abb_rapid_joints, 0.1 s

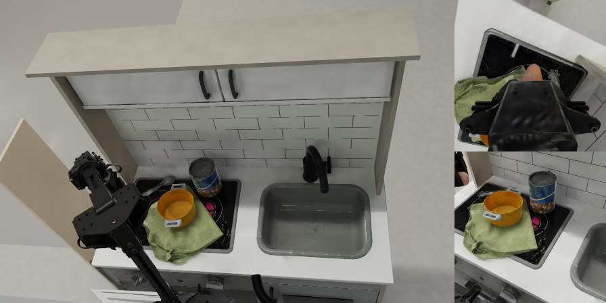R joints 41 13 14 -6 62 -69, 260 200 149, 8 -7 -99, 92 38 5, 29. Camera -201 -239 927, 59 21 -78, 12 -98 -18
MoveAbsJ [41.0,13.2,14.1,-6.5,62.0,-68.8], vmax, fine, tool0;
g_MoveTo 29.4;

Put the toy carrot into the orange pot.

MoveAbsJ [35.4,8.3,19.9,-4.7,60.2,-77.3], vmax, fine, tool0;
g_MoveTo 18.5;
